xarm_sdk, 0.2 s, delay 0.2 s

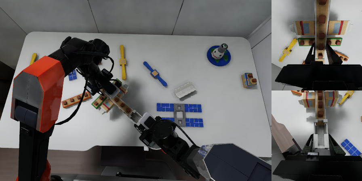R 257 11 68, 47 62 -63, 80 -60 1, 39. L 372 164 76, -16 -21 -96, -80 60 1, 31. Camera 178 23 690, 32 2 -95, 8 -100 0
right.set_servo_cartesian([257.1, 11.1, 67.7, 179.5, -51.0, 53.8])
right.set_gripper_position(346)
left.set_servo_cartesian([372.1, 164.4, 76.2, 179.5, -15.2, -126.5])
left.set_gripper_position(279)

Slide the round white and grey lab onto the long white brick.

right.set_servo_cartesian([262.4, 18.4, 68.9, 179.5, -51.3, 53.6])
right.set_gripper_position(0)
left.set_servo_cartesian([372.2, 164.7, 76.2, 179.4, -15.2, -126.5])
left.set_gripper_position(0)
